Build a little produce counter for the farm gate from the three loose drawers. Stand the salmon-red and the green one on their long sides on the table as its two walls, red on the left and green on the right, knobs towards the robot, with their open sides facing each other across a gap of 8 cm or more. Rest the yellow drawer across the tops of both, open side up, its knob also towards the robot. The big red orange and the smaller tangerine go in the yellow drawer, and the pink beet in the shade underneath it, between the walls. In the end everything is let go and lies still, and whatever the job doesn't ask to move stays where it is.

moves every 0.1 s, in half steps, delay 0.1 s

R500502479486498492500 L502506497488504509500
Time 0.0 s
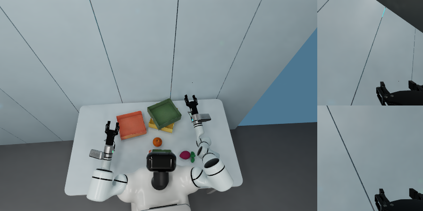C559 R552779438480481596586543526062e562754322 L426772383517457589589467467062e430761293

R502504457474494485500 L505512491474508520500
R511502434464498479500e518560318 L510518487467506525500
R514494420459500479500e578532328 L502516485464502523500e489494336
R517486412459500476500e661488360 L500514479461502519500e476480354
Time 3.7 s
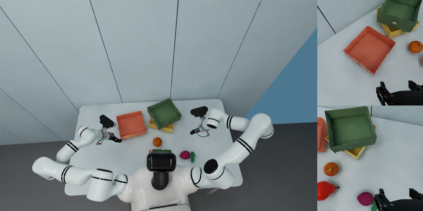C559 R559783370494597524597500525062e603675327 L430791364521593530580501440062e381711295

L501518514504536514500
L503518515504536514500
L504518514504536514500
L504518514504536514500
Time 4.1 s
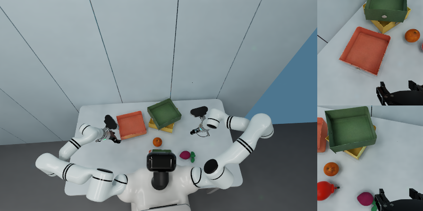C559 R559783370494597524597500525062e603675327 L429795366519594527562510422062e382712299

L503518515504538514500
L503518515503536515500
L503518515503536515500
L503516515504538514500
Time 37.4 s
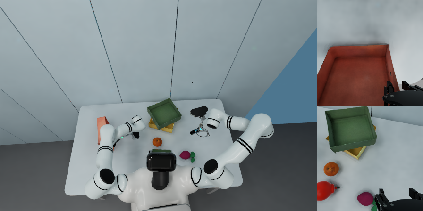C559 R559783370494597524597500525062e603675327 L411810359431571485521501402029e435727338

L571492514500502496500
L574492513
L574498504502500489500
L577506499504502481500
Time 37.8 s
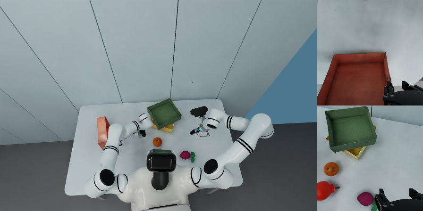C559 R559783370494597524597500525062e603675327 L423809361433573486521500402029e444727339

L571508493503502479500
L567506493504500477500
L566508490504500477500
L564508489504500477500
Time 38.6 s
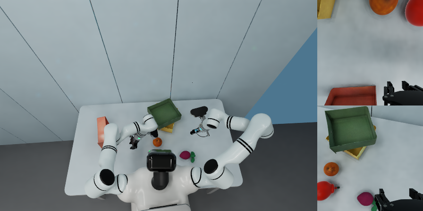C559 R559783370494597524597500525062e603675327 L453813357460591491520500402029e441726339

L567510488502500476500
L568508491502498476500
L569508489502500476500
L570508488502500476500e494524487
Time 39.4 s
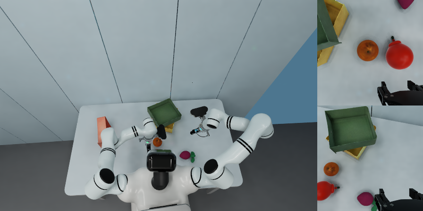C559 R559783370494597524597500525062e603675327 L481816353493600496520497402059e438733336

L572508491501498475500
L570508492502498476500
L570510492504498477500
L571510493505498475500
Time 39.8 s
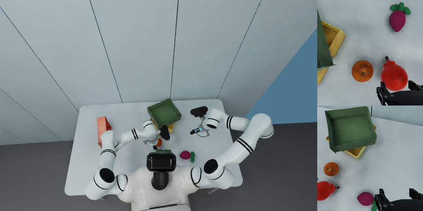C559 R559783370494597524597500525062e603675327 L495818351510599497521495402061e438736333

L571512493505498475500
L569514494505498475500
L570514495505500475500e495518485
L570516495506500474500e495516485
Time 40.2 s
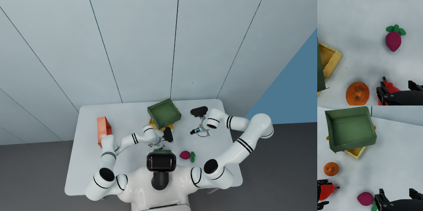C559 R559783370494597524597500525062e603675327 L509820350527596501521495402061e437742329

L568516498508498475500
L567516497508498475500
L570516495508498475500
L568518495508498475500
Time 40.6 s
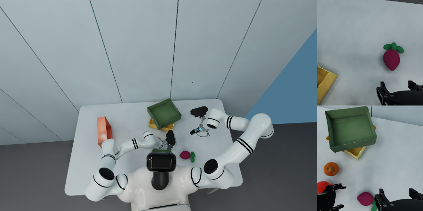C559 R559783370494597524597500525062e603675327 L524823350544589507521497402061e437746325

L541512496505500484500e500504496
L534510497503498488500e501498503
L537508508506500485500
L538510502506500485500
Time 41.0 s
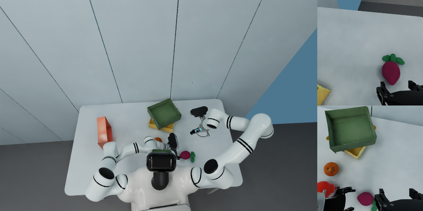C559 R559783370494597524597500525062e603675327 L533826349555583510521499402061e437748322

L524506498502498492500
L520508498501500494500e507494509
L518510501501500494500e505490515
L515510506503500495500
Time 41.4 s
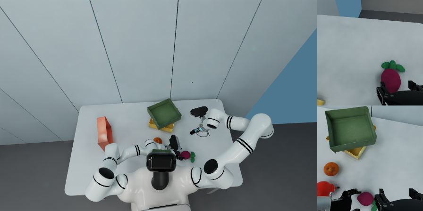C559 R559783370494597524597500525062e603675327 L539828349560579512521499402061e439750321

L513506505
L513506498502500497500
L512506500e505490512
L509508501502500497500e504486516
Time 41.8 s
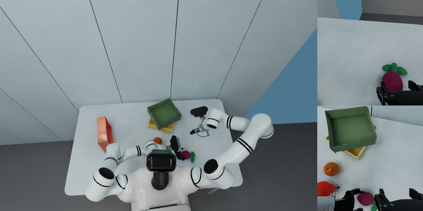C559 R559783370494597524597500525062e603675327 L541830349562577513522499402061e440750321

L510504506
L506504506
L504500500
hold
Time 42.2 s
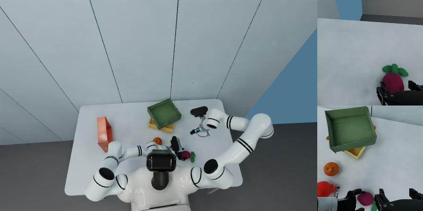C559 R559783370494597524597500525062e603675327 L543831349563576514522500402061e441748323

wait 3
L502504501
L503508502501498498500
L504510500
L503512499e509496505
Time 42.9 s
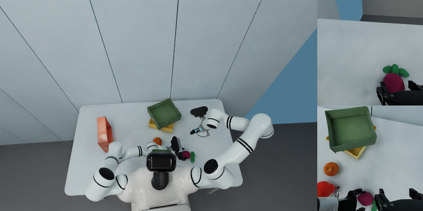C559 R559783370494597524597500525062e603675327 L543832349564576515522500402061e442748322

L502512501500498500500e509492508
L504510505
L502506504
L504506500
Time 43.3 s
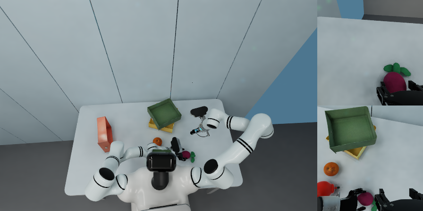C559 R559783370494597524597500525062e603675327 L544834350563576515523500403061e444748323

L504508500
L504510500
L507510500
L506510501e516488512
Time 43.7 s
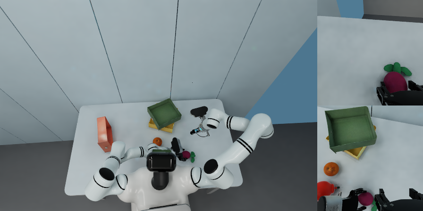C559 R559783370494597524597500525062e603675327 L544836350564576515523500403061e445748323

L506510501e516488512
L506506506
L505508503
L505508499
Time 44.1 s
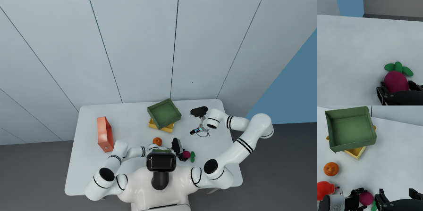C559 R559783370494597524597500525062e603675327 L545838350563576515523500403061e448747324

L504506500500498500460
L504504500500498500460
L503504499500500500460
L499502502500500500460e503494506
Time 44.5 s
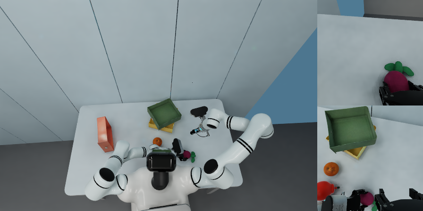C559 R559783370494597524597500525062e603675327 L546839350563576516524500403050e449747324

L499500502500500500460
hold
hold
hold
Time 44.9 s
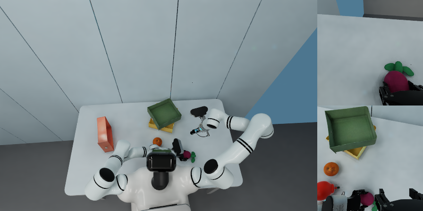C559 R559783370494597524597500525062e603675327 L546839350564576516523500403050e450746324

hold
hold
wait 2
L497476501501500498490
L492454502500498496490
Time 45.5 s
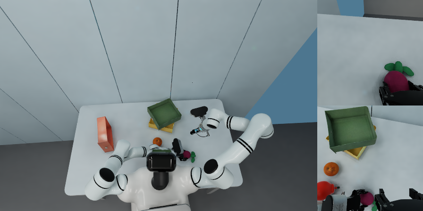C559 R559783370494597524597500525062e603675327 L546838350564576516524500403050e448747324

L470450512504494486490
L446460522506490478490
L434466526505486475490
L435468524505486475490
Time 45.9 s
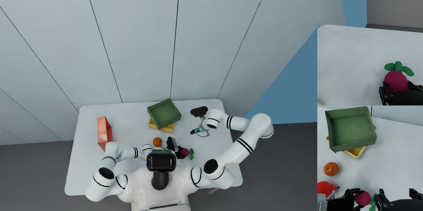C559 R559783370494597524597500525062e603675327 L540829352571567520528500404050e435748321

L437468521503486474490
L437468521502486473490
L436468523502486473490
L435470524502484476490
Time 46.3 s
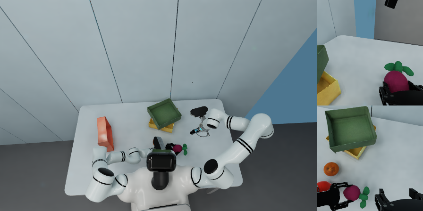C559 R559783370494597524597500525062e603675327 L528822356580552529536496407050e420748316

L434476526502480480490
L433482523499476481490
L433486523498474483490
L430490524500472484490
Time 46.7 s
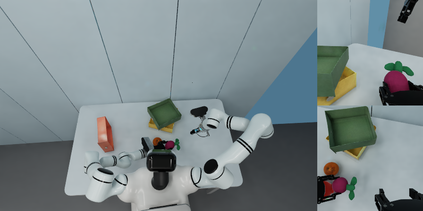C559 R559783370494597524597500525062e603675327 L515817361582540541548490413050e411748309

L432494525499470486490
L431498522497468489490
L432498525498466492490
L431502522496464491490
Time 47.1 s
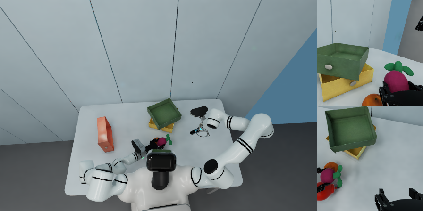C559 R559783370494597524597500525062e603675327 L501816366575534557564485425050e407751297

L434506522496462491490
L436508523498460492490
L439510522498460492490
L437512521496460491490
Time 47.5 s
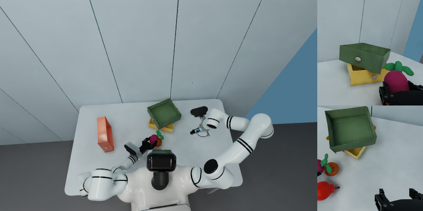C559 R559783370494597524597500525062e603675327 L487818371559531575581481444050e409754284

L437512521496460491490
L434514522496460491490
L435514520493460491490
L435514520492460493490e550514458
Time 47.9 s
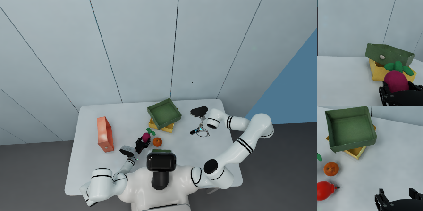C559 R559783370494597524597500525062e603675327 L473821376537531587592476469050e417758274

L437514516491462492490
L438516515489462491490
L436516514486462492490
L438516510483464493490
